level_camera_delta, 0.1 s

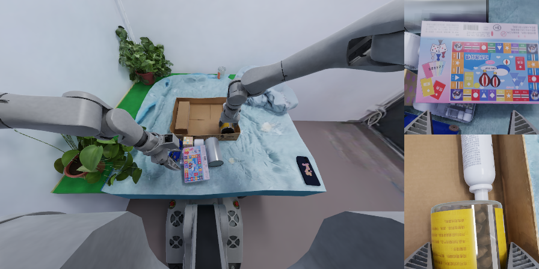R 171 583 502, 9 95 29, 99 -7 -8, 85. L -115 546 245, 35 93 12, 12 8 -99, 89. Base. Head 0 54. Camera 647, 1 80 59, 100 -1 0

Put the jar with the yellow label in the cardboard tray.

R499500501500500500513 L500500500500500500500 B500500500 E500500
